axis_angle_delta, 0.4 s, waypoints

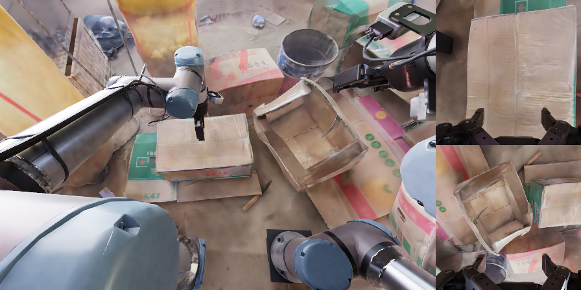R 375 -297 622, 48 3 -87, -3 100 2, 88. L 432 88 316, -16 -2 -99, 98 11 -16, 88. Camera 72 -2 938, 43 3 -90, 3 -100 -2

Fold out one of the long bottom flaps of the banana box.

left position: -2.8 0.0 -6.5; rotation: -0.11 0.99 -0.01 20.7
